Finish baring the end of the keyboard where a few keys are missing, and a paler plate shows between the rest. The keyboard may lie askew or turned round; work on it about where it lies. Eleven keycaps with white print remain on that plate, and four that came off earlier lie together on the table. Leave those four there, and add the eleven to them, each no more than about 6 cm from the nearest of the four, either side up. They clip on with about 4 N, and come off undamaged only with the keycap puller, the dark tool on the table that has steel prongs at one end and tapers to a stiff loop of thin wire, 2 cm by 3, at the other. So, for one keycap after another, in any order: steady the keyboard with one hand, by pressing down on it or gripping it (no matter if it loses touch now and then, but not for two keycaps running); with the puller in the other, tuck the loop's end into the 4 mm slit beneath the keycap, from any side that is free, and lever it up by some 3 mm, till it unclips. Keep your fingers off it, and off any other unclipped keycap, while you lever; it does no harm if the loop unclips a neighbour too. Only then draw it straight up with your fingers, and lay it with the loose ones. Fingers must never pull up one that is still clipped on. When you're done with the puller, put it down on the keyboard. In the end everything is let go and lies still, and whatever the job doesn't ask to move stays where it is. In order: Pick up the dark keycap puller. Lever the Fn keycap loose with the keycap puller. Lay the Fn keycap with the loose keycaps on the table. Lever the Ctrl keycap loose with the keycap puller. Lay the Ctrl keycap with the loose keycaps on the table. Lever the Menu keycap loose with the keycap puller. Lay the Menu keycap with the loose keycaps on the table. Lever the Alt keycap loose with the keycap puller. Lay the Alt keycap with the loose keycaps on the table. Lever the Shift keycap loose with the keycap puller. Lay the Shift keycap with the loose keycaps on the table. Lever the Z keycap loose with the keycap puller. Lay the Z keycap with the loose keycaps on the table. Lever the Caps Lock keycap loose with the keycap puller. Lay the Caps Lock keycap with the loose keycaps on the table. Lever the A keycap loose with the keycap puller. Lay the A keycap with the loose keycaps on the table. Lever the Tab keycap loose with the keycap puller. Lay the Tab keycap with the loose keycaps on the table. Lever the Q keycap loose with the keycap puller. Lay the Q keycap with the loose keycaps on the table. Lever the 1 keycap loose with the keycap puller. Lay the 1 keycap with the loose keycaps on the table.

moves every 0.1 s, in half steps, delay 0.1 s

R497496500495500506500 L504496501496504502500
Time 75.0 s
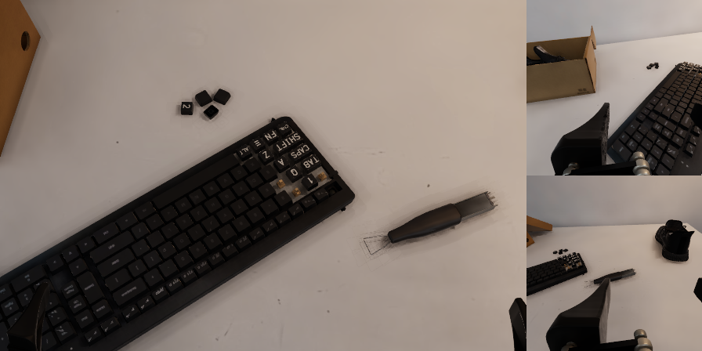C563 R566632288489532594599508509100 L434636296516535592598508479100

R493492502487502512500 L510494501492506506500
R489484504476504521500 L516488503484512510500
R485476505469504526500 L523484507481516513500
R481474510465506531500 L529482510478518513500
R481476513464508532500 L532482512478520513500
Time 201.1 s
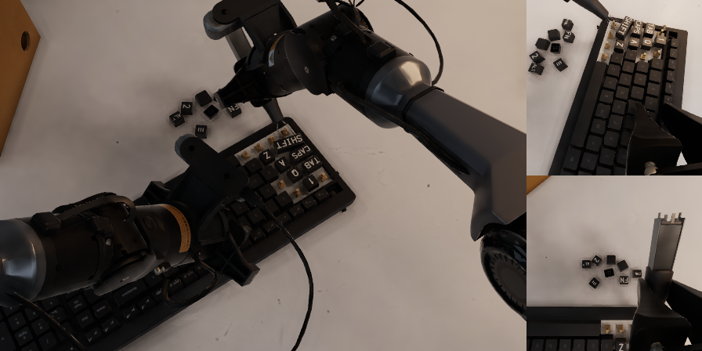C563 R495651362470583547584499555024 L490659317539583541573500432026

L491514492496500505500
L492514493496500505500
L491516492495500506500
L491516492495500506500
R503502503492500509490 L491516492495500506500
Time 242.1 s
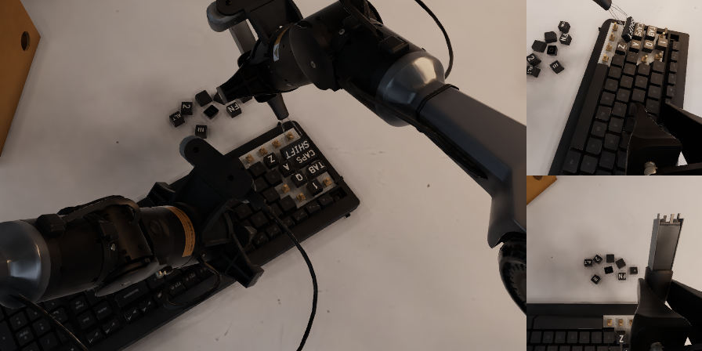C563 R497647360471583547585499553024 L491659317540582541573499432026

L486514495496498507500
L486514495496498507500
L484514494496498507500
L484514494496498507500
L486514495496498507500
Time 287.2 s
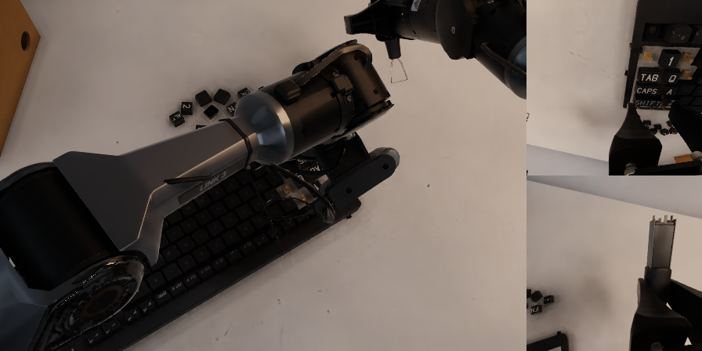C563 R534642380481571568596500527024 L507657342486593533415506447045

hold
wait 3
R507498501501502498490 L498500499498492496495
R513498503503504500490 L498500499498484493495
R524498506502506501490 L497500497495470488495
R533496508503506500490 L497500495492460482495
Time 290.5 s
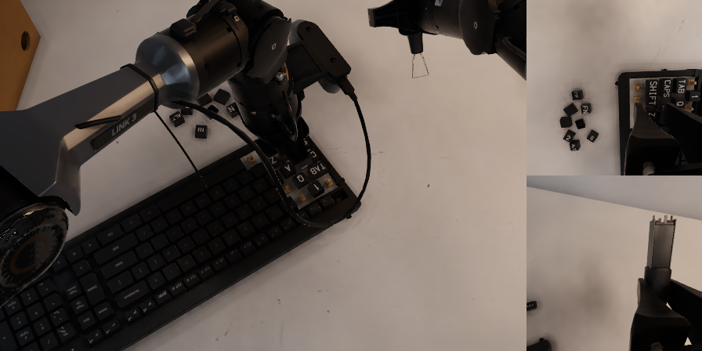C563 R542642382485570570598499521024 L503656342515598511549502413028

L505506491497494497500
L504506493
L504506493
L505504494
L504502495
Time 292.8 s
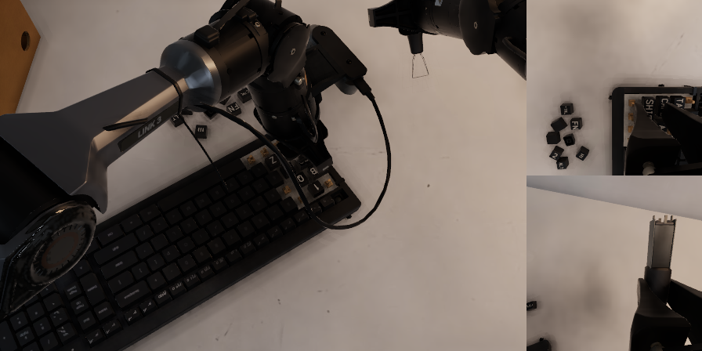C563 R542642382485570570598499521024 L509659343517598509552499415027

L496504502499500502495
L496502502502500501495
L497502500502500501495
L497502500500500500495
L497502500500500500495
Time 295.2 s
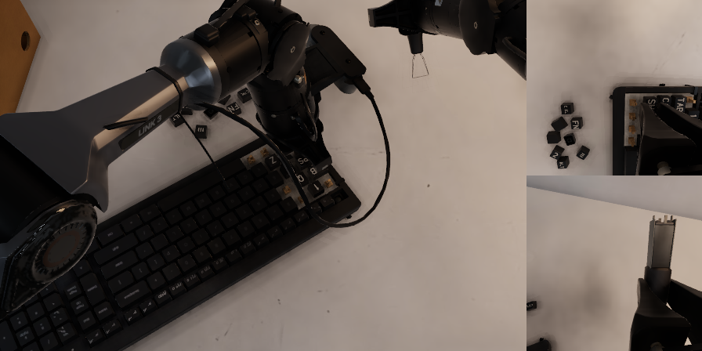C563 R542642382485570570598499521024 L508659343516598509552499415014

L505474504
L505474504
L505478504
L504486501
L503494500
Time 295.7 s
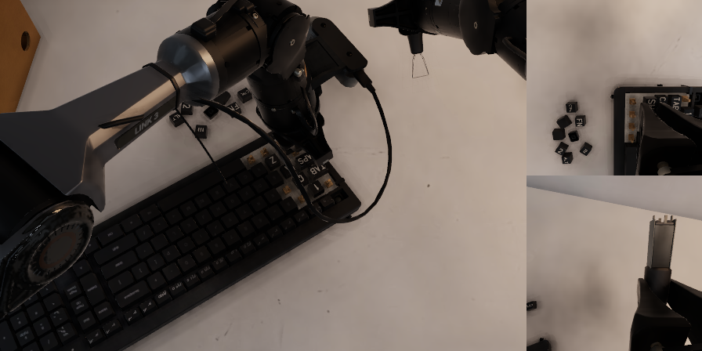C563 R542642382485570570598499521024 L508656344517598510552500414014

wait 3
L488496519501500496500
L474492538502500494500
L460492561504500493500
L451494574505498491500
L449500573504498493500
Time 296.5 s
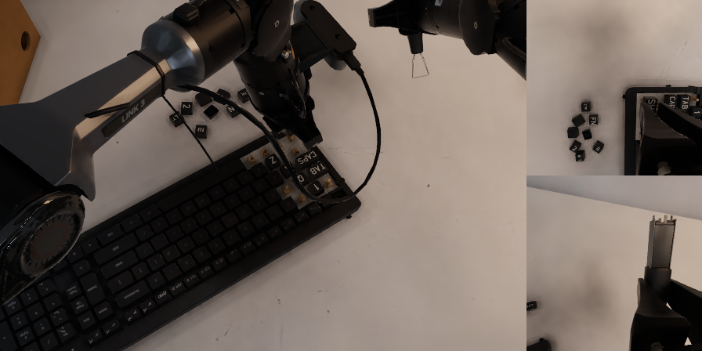C563 R542642382485570570598499521024 L506654348519597512552501414014

L451514571501500493500
L451522571501502493500
L452526567499502492500
L453536565498500493500
L453544565498500493500
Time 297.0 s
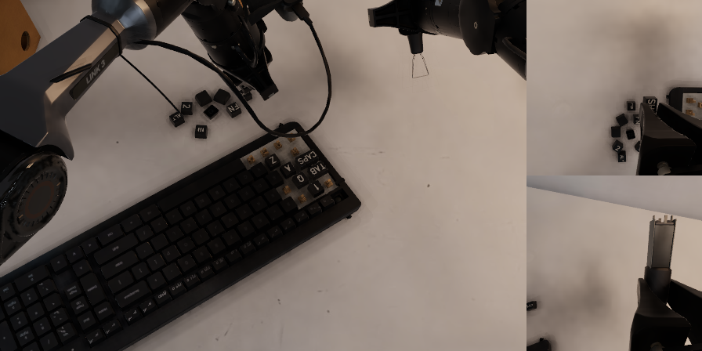C563 R542642382485570570598499521024 L495653365525595517553502415014

L456550559
L471548536
L485546517
L497538503
L502532501
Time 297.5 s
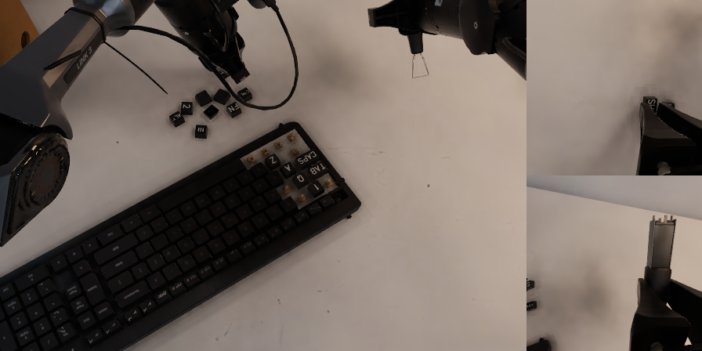C563 R542642382485570570598499521024 L488660374526595517553500415014

L500526503
L502524501
L500522500498500499514
L500522500498500499507
L500520500
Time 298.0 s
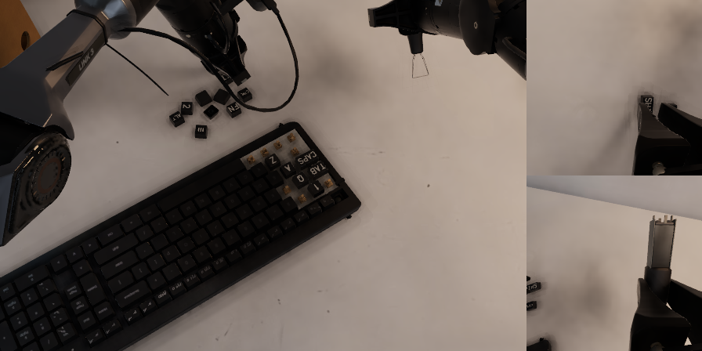C563 R542642382485570570598499521024 L488661374527595517553501415021

L500518500
L500516500
L498514499
L497508500
L497486500
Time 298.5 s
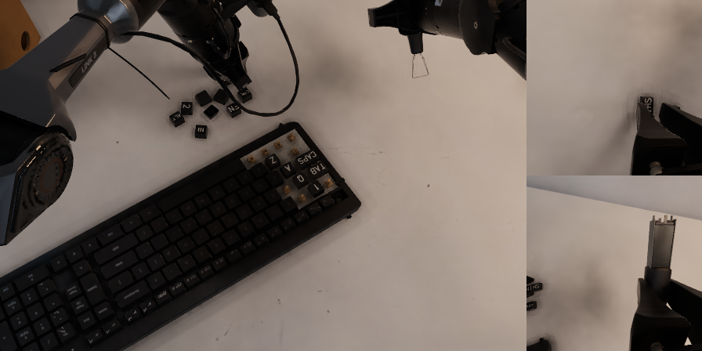C563 R542642382485570570598499521024 L489663374527595516552500415021

L497468500
L507452477503496497506
L516440455504490495506
L519436448507488495500
L529444437509486492500
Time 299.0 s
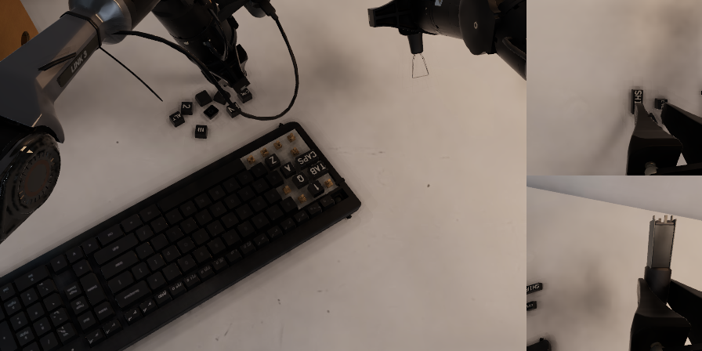C563 R542642382485570570598499521024 L489659369527595516554499416026

L528456429511486494500
L520468435510486495500
R483498495 L516474434511488496500
R467498489499496502490 L510478429512486495500
R457498489500494503490 L508480427512488495500
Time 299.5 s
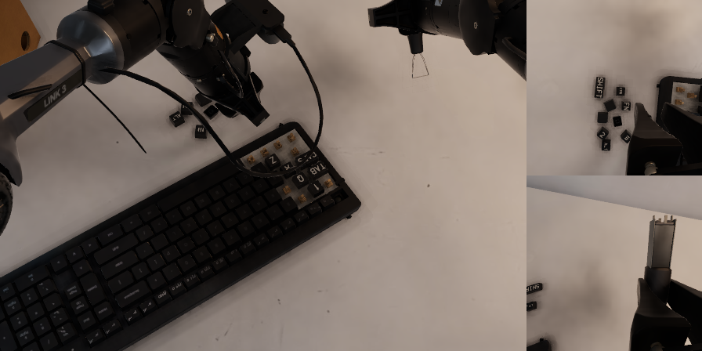C563 R541642382486570570598500521024 L493654354529593523561500421026

R436498481500488500490 L505484425512488492500
R423496475500486500490 L502488422512488492500
R415494473501484498490 L499490422512490492500
R413494469501484498490 L499492422511490491500
R416494466501484498490 L497494422511492491500
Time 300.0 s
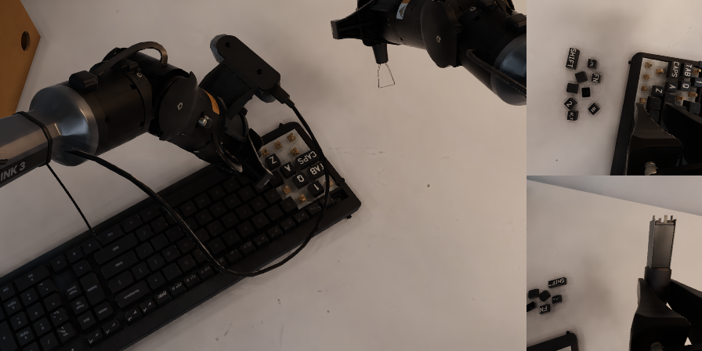C563 R528642378480571568596501528024 L493654337530591530568502427026

R418494465501484498490 L495496424511492488500
R418492463501484498490 L497500422511494488500
R417490461501484498490 L501502421509496487500
R420490461503484500490 L504502426508498485500
R422492458503484500490 L506494454508498488500
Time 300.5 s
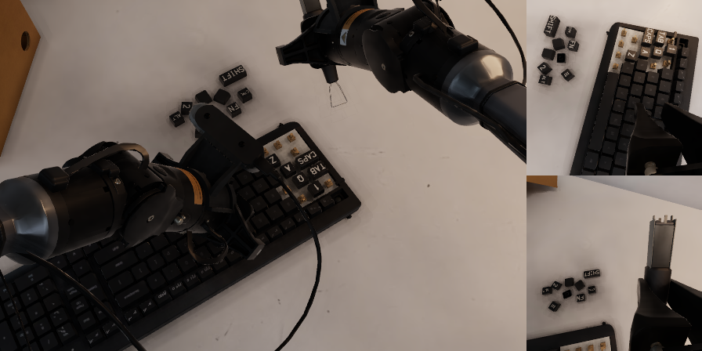C563 R512643371473571565593501538024 L491656320533588535571501430026

R422492455501484498490 L506490481507500492500
R425492455504484498490 L507486498505500494500
R431490458504484498490 L507486501
R441492461503486500490 L507488501
R451490468503488500490 L506488500
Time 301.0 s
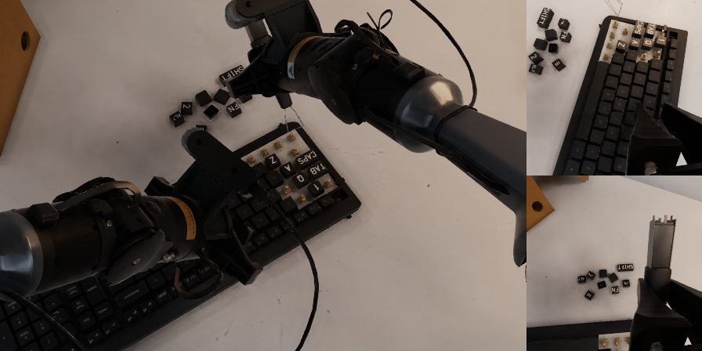C563 R499644364468572562589500546024 L491657316536586537572500431026

R459490474503490500490 L506490500
R466488478503492500490 L503494500
R472488483503494500490
R478488486503496500490
R485494492
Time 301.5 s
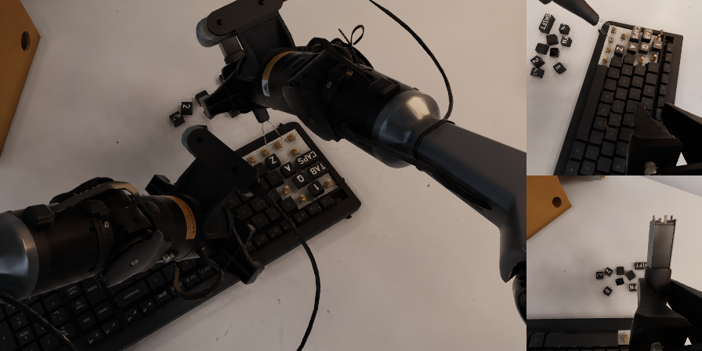C563 R491645358464572560586501551024 L491655316537585538572499431026

R490500496
R494504498
R494508498
R494514498500496497490
R494512498
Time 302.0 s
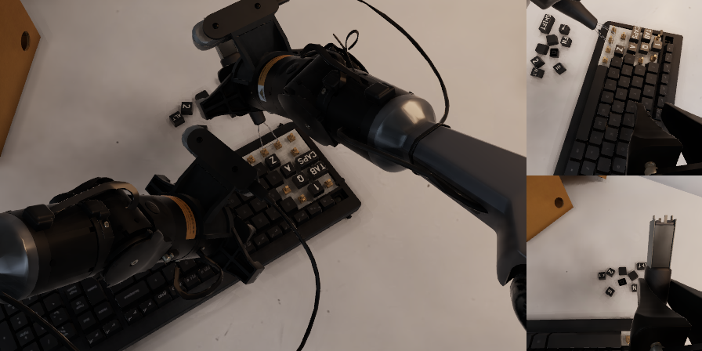C563 R490645358464571560586501551024 L491655316537585538572500430026

R494506498
R493500499
R493498499
R493498499
R493496499
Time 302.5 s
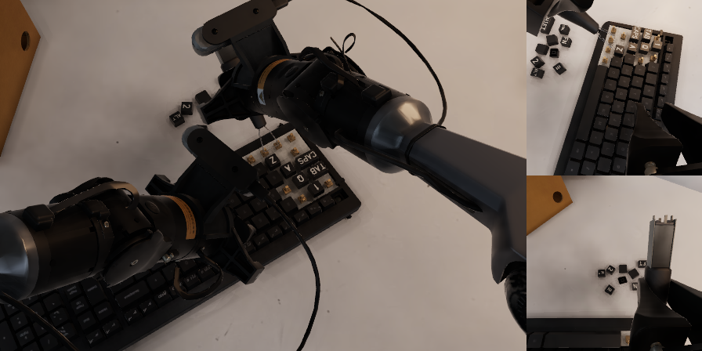C563 R490647358464572559585500552024 L491655316537585538572500430026

R496496499
R496496499
R496496499
R497496500
hold
hold
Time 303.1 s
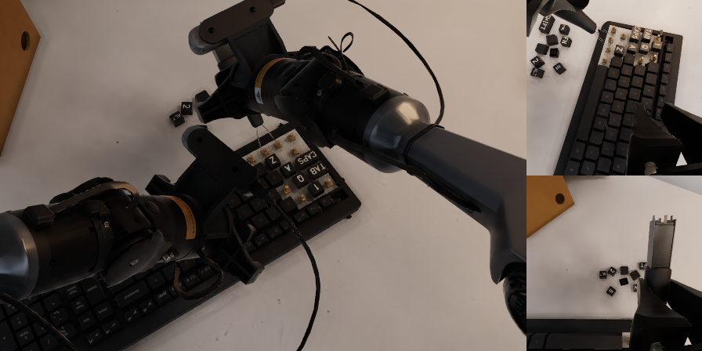C563 R489646358463571560585500553024 L491655316537585538572500430026

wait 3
R501512498 L500512500
R501524496 L498524499
R500528497498500499490 L497530497
R500532497 L495536496499500504500
R500524500 L492534493
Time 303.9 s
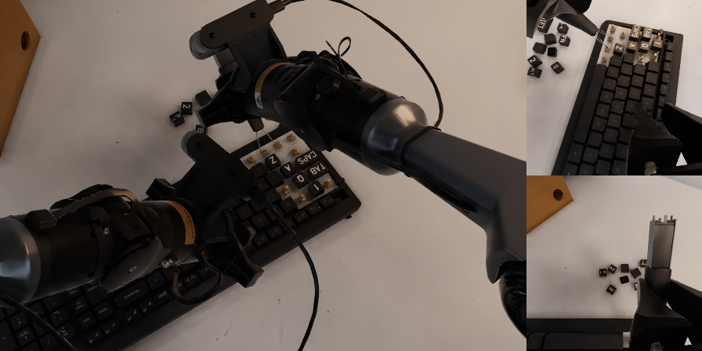C563 R489649358464572559585500552024 L491657316538584539572499430026

R500516500 L492532493
R500512500 L494526492
R501510498 L497520492
R501510498 L495520493
R501508496 L495520493
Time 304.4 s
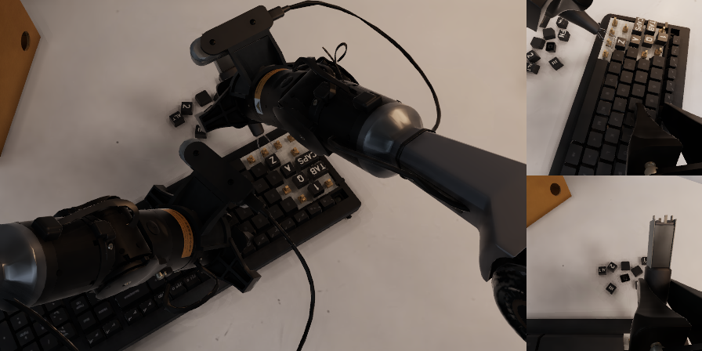C563 R489651358464573559585500552024 L491659316538584540572500431026

R502508494 L495520493496500505500
R504506493 L495520493496500505500
R504504493 L494520492496500505500
R505504491 L494518492495500506500
R506506490 L494518492495500506500
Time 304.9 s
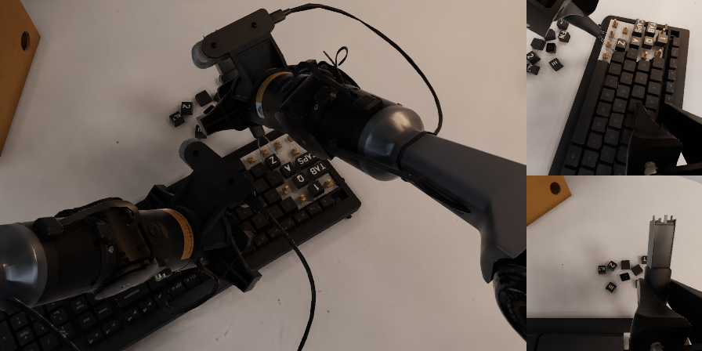C563 R490651357464572559585500552024 L491659316539583540572500431026

R506506490 L494516492495502506500
R505506491 L494516492495500506500
R504506493 L494516492496500505500
R504506493 L492514493496500505500
R504506493 L492516493496500505500
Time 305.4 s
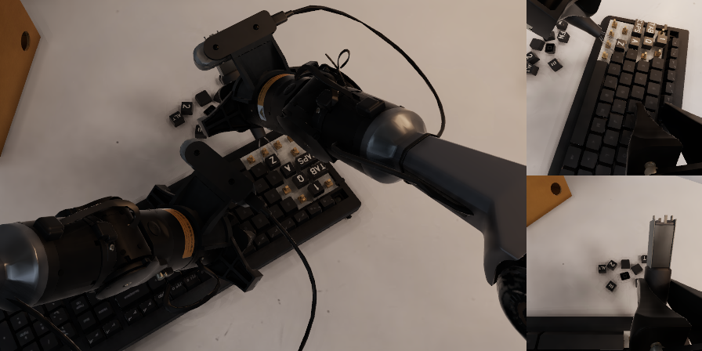C563 R490651357464572559585500552024 L491659316539583540572500431026

R504506493 L491514492496502505500
R502506494 L492514493496500505500
R503506497 L491516492498500506500
R503506497 L491514492496500505500
R503506497 L491514492496500505500
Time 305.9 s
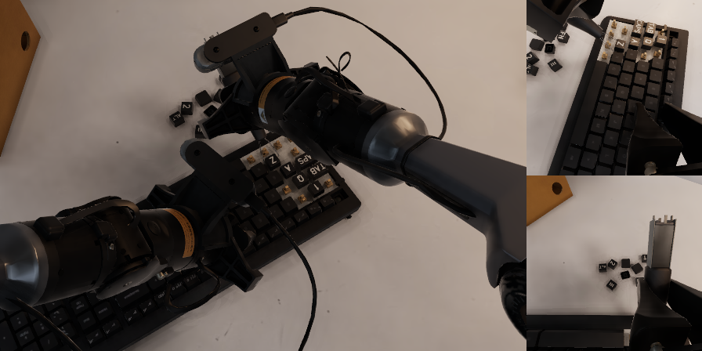C563 R490651356463572559585500553024 L491659316539583540572500431026

R503506497 L491516492495500506500
R501506498 L491516492495500506500
R501504498 L491516492496500505500
R503506500 L491514492498500506500
R501504498 L491514492496500507500
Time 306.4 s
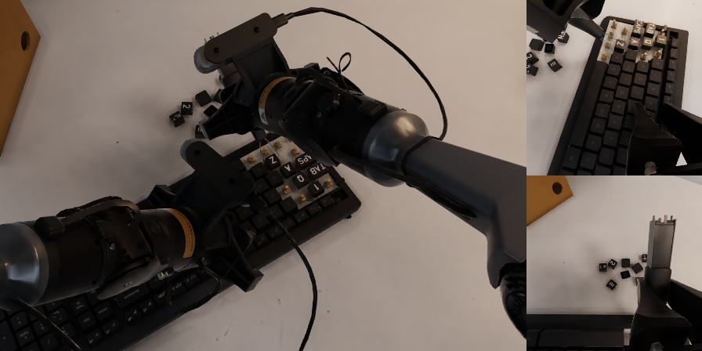C563 R490651356463572559585500553024 L491659316539583540572499431026

R501504498 L491516492495500506500
R503504500 L491514492496500505500
R503504500 L491514492496500505500
R501504498 L491514492496500505500
L491516492496500507500
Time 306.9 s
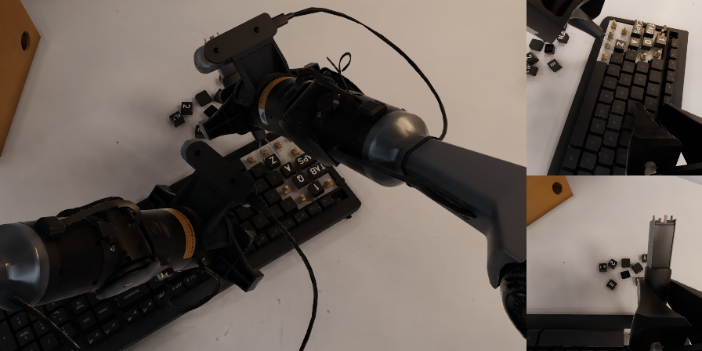C563 R490651356463572559585500553024 L491659316539583540572499431026

L491516492496500507500
L491514492496500505500
L491514492496500505500
L491514492496500505500
L488516492495500506500
R509502505489500512490 L488516492495500506500
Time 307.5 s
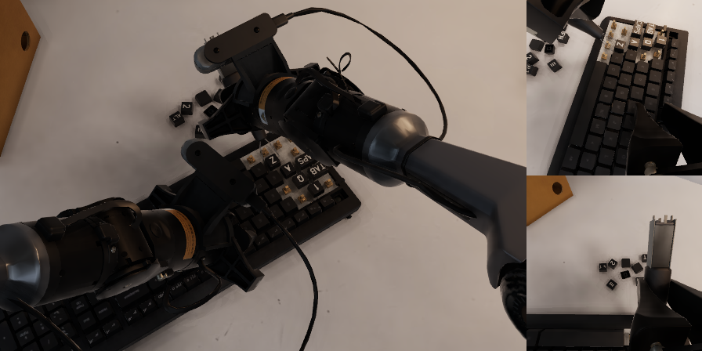C563 R490651356463572559585500553024 L491659316539583540572500431026

R515502508481500521490 L489514491496500507500
R512502508483500522490 L491514492496500507500
R513502509479500530490 L491514492496500505500
R515502510477500535490 L491514492496500505500
R510502506483498525490 L491514492496500505500
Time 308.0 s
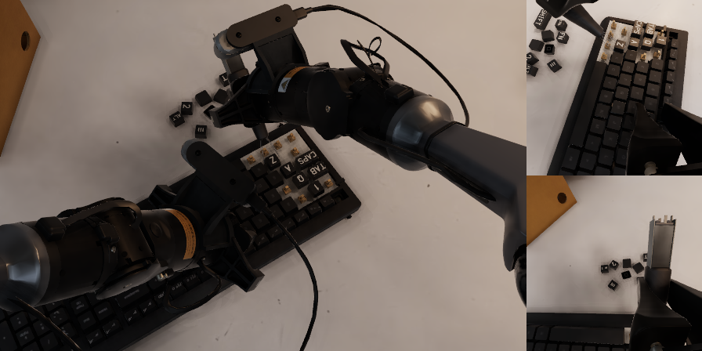C563 R492651357454571552584516552024 L492659316539583540572499431026

R506502505490498515490 L488516492496500507500
R496502499505500491490 L488516492496500507500
R488500495517500475490 L488516492496500507500
R488500495523500467490 L490514494496500505500
R484502494523498465490 L490514494496500505500
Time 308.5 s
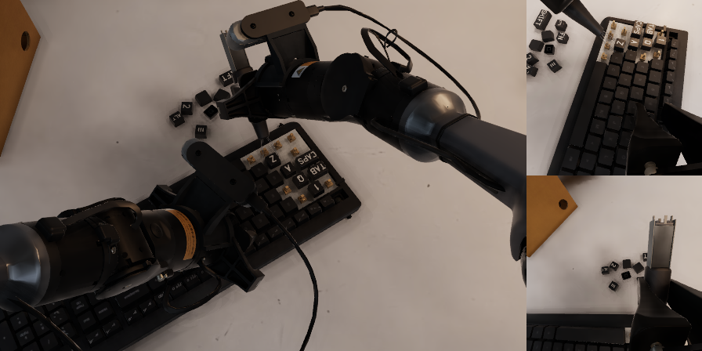C563 R492651357453571552584519550024 L492659316539583540572500431026

R487502497521498470490 L488514492495500506500
R490500502513500482490 L488516492495500506500
R492498509506500490490 L488514492496500507500
R492496512 L491514492498500506500
R492494515 L491514492496500505500
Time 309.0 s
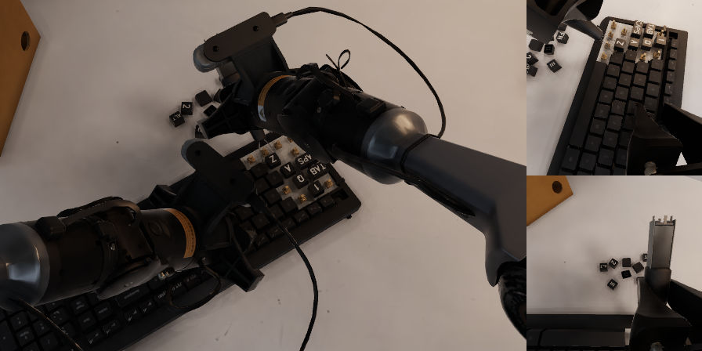C563 R490651356464573558585501552024 L492659316539583540572499431026

R494494513 L490514494496500505500
R494494510 L488516492495500506500
R494492510 L488516492496500507500
R494492510 L488514492496500507500
R494492510 L488514492495500506500
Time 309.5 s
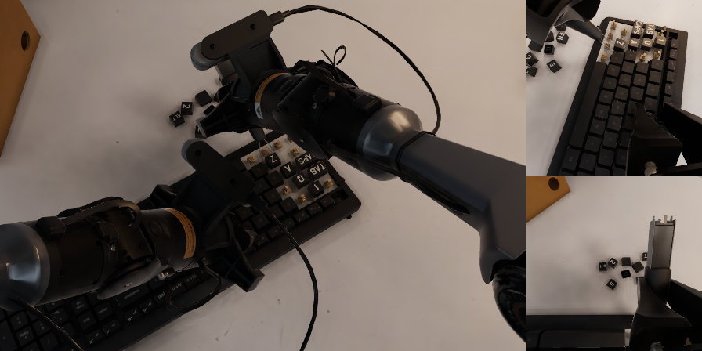C563 R490652356465574557586500552024 L492659316539583540572499431026

R492492509 L488514492495500506500
R493494508 L491514492498500506500
R496494505 L491514492498500506500
R497494503 L491514492496500505500
R497494503 L490514494496500505500
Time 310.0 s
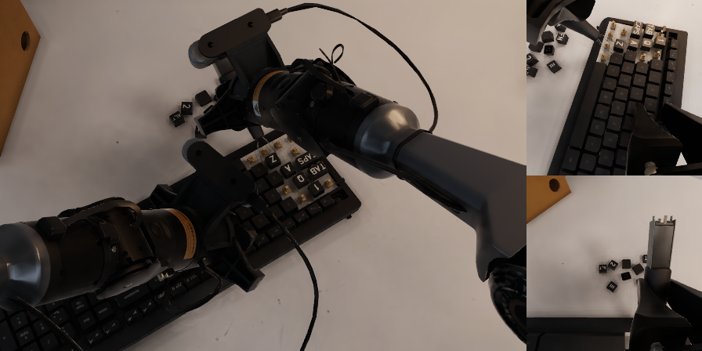C563 R489652357465574558585500552024 L492659316539583540572500431026

R497494503 L490514494496500505500
R497496503 L490514494496500505500
R496496502 L490514494496500505500
R497496500 L488514492496500505500
L488514492496500507500
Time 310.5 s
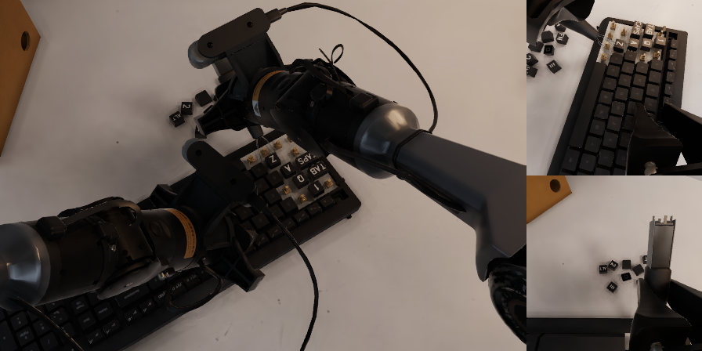C563 R489652357465573558585499553024 L492659316540583540572499431026

R499496502 L488514492496500507500
L491514492496500505500
L491514492496500505500
L490514494496500505500
R502492501 L490514494496500505500
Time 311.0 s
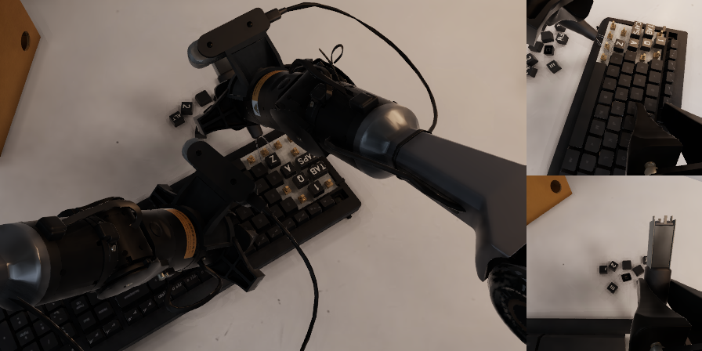C563 R489651357464573558585500553024 L492659316539583540572499431026

R502486501 L488514492496500505500
R500480500502500501490 L488514492495500506500
R500474500 L488514492496500507500
R501466498503500503490 L488514492498500506500
R501454498505500504490 L491514492496498505500
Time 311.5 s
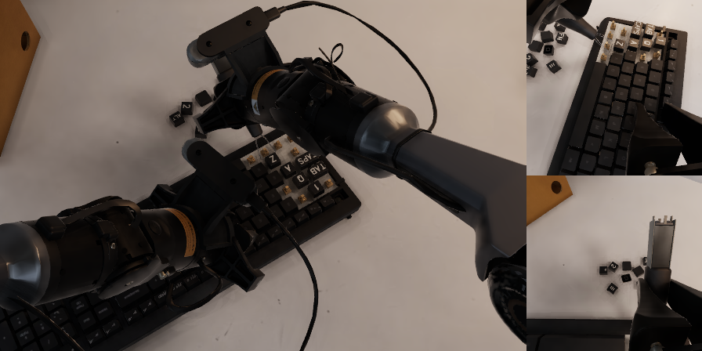C563 R489651358464573558585499553024 L492659316540583540572499430026

R510446506505504504490 L493506496496500505500
R521446513503506505490 L496496499496500505500
R544456528502512504490 L499488502498500506500
R566464543502516504490 L500478506496500505500
R563470540502516504490 L502476507
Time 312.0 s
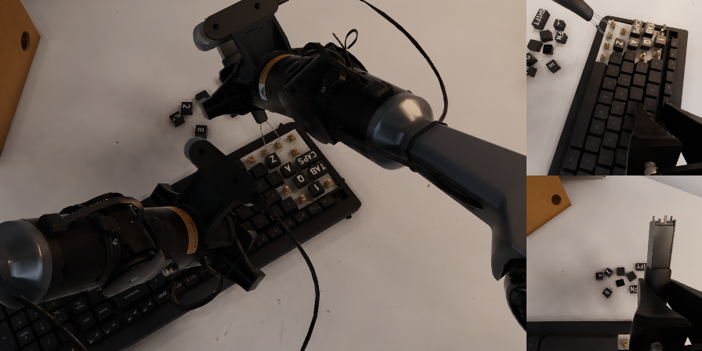C563 R492646360465571561586499551024 L492659316538584539572500430026

R568472538502518501490 L507468522496506507500
R570472538502518501490 L512462540492510512500
R562472533500516503490 L514460544494512510500
R570472535503516503490 L519460554492512509500
R576474535503518503490 L522462560492514509500
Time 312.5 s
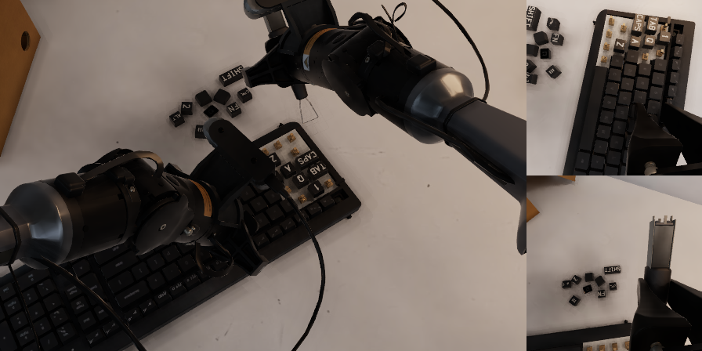C563 R505645368472571564591499541024 L492658319530591529567502426026

R567474530503516503490 L520464555493512508500
R568476528500516503490 L520466555493514508500
R568478525500514503490 L519470557493512508500
R567478524500514503490 L519470557495512506500
R545480516502510501490 L514468542499508502500
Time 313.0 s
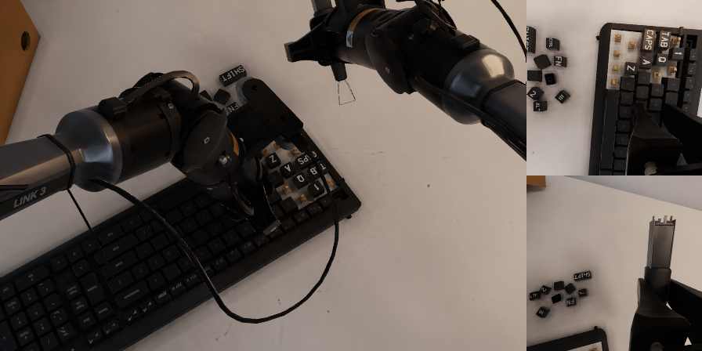C563 R518644375478571567595499532024 L495658327522596517559501419026

R538480512502510501490 L514470536500506500500
R532480509502508501490 L513472533500506500500
R536480510502508501490 L514472536501506498500
R535482509502508501490 L512472535501504498500
R529482507502506501490 L511470533504504498500
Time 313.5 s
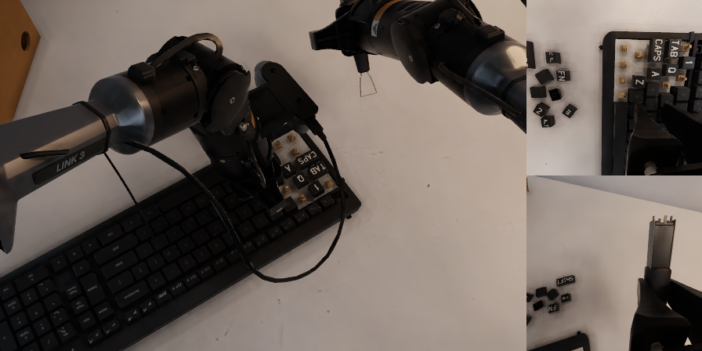C563 R525644377482571568596499527024 L496659331516598510554499416026

R524482506500506503490 L510470531505502497500
R523482504500506503490 L509470529505502497500
R523482504502506501490 L508470531505502497500
R523482504502506501490 L508470531505504497500
R516484503 L506468527507502495500
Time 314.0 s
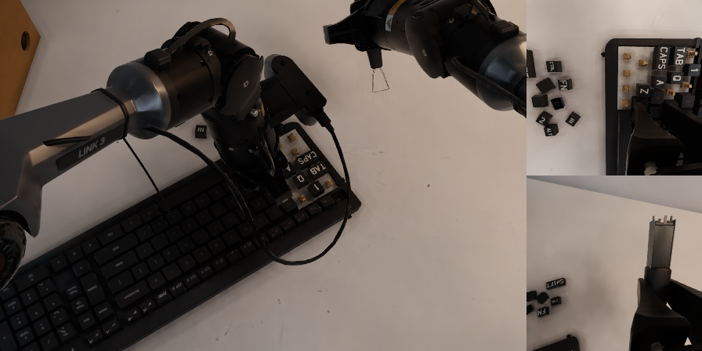C563 R529644379483571569597499524024 L497660333514599507552498415026

R513482501 L506468524508502494500
R508482499 L504466522508500494500
R506484500 L506466524509500492500
R506484500 L506466524509498492500
R507482501 L506466524509498492500
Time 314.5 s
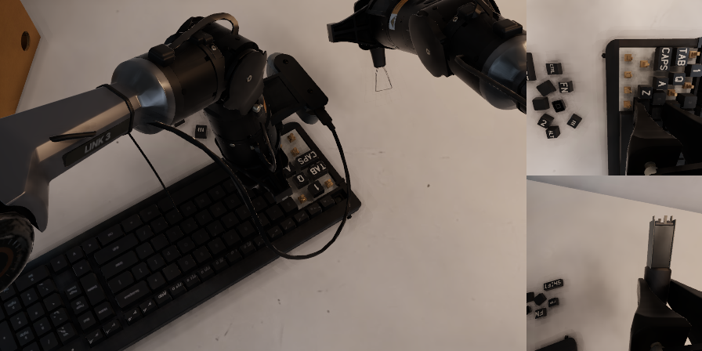C563 R530644379484571569597500523024 L497660334514599506551498414026

R506484500 L505470518508500494500
R506486500 L504476511507500495500
R503492500 L502482507
L503488503
L502496501
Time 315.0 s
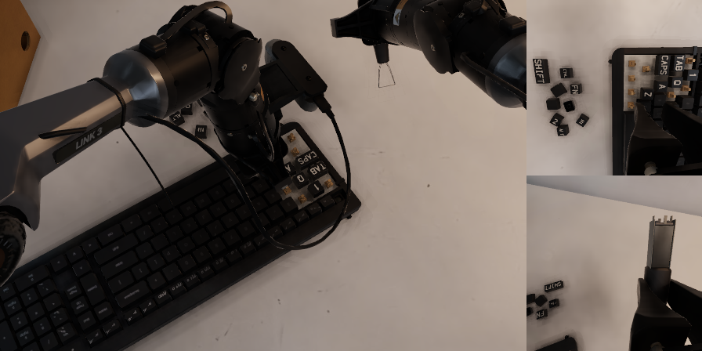C563 R531642379484570569597500522024 L498657336516598509552499414026

hold
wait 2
L515506510
L525510520501500498500
L528514519
L517528505
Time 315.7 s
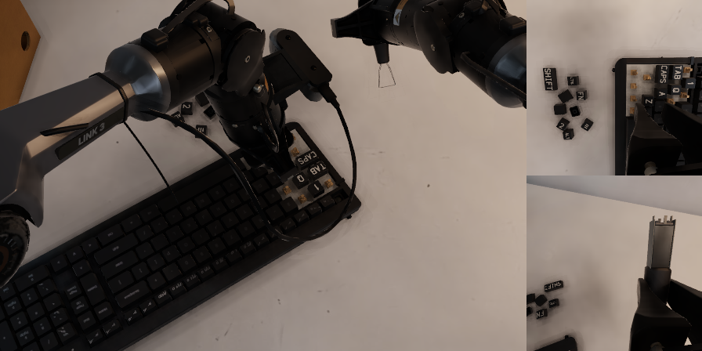C563 R531642379484570569597500522024 L500655339518598511552501414026

L508534494495500503500
L502530491495500503500
L502526494
L502522494
L502520494
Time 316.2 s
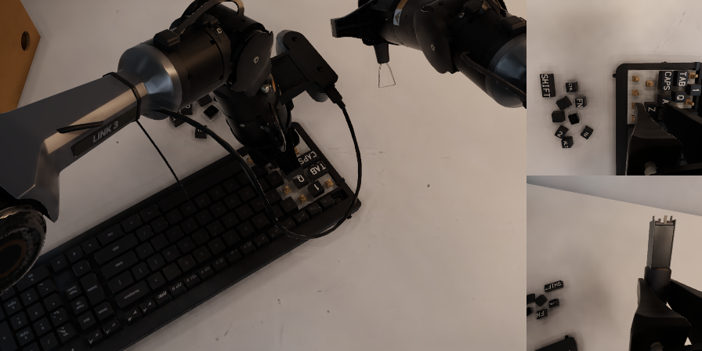C563 R531642379484570569597500522024 L501657340517598511551500414026

L501518493
L502518491
L502518491497500503495
L501516493497500503495
L502512494497500503495
L500506497499500502495
L498502499499500502495
